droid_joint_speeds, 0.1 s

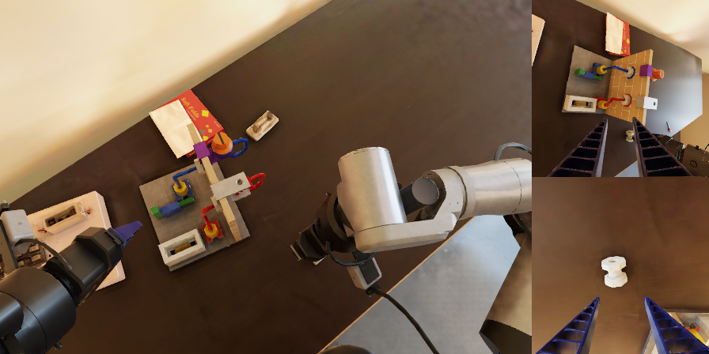R joints -75 -77 47 -132 83 -88 -25, 288 -159 68, 1 11 -99, -20 97 11, 58. L joints -86 96 -42 -126 108 60 6, 381 114 252, 52 -49 -70, 17 -74 65, 33. Camera 191 -20 810, 32 -14 -94, -39 -92 0

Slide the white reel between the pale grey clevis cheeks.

[-0.40, 0.03, 0.43, -0.02, 0.00, 0.05, 0.06, 0.44, 0.00, 0.00, 0.00, 0.00, 0.00, 0.00, 0.00, 0.67]
